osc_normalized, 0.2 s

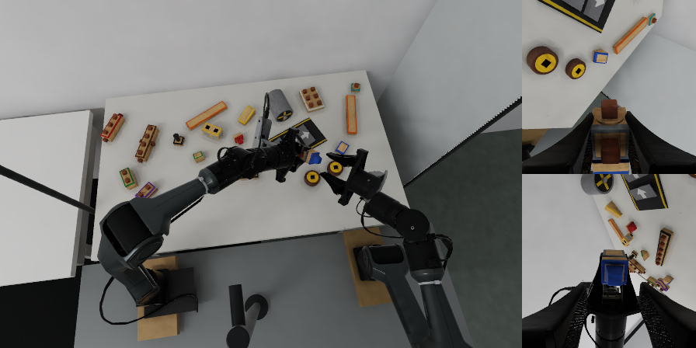R 225 -191 235, 70 61 -38, -63 27 -72, 52. L 282 -139 201, 31 -74 -59, 65 -29 71, 31. Camera -46 -5 908, 37 -2 -93, -9 -100 -2

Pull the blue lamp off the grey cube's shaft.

[0.000, 0.000, 0.000, 0.000, 0.000, 0.000, -0.10, -0.002, 0.000, -0.002, 0.000, 0.000, 0.000, 1.00]
